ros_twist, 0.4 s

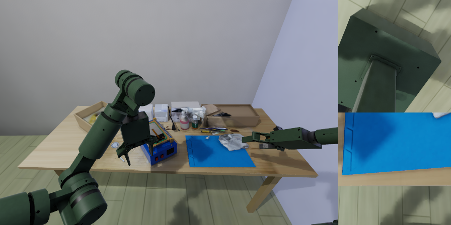R 542 -351 215, 58 34 -74, 0 -91 -42, 85. L 482 120 191, -1 1 -100, 47 -88 -1, 85. Base. Camera 108 -1 696, 81 0 -59, 0 -100 -1

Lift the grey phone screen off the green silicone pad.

right_twist: {linear: {x: 0.000, y: 0.000, z: 0.000}, angular: {x: 0.00, y: 0.00, z: 0.00}}
right_gripper: {position: 0.085}
left_twist: {linear: {x: 0.000, y: 0.000, z: 0.000}, angular: {x: 0.00, y: 0.00, z: 0.00}}
left_gripper: {position: 0.085}
cmd_vel: {linear: {x: 0.051, y: -0.006}, angular: {z: 0.000}}
